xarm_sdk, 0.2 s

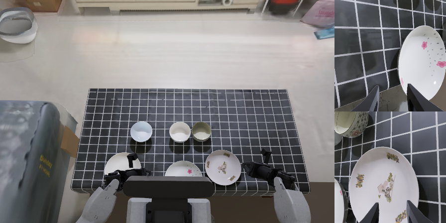R 372 -367 123, 52 48 -71, 2 -83 -55, 29. L 326 110 126, 34 -58 -74, -10 -80 59, 30. Camera 61 -8 1307, 45 2 -89, 1 -100 -2
right.set_servo_cartesian([371.7, -366.9, 123.3, -142.1, -26.3, -17.3])
right.set_gripper_position(276)
left.set_servo_cartesian([326.1, 109.8, 125.8, 141.4, -19.4, 7.5])
left.set_gripper_position(279)

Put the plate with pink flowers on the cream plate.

right.set_servo_cartesian([354.4, -409.0, 103.6, -138.6, -13.7, -15.9])
right.set_gripper_position(278)
left.set_servo_cartesian([312.1, 91.8, 109.6, 138.9, -12.2, 5.0])
left.set_gripper_position(284)
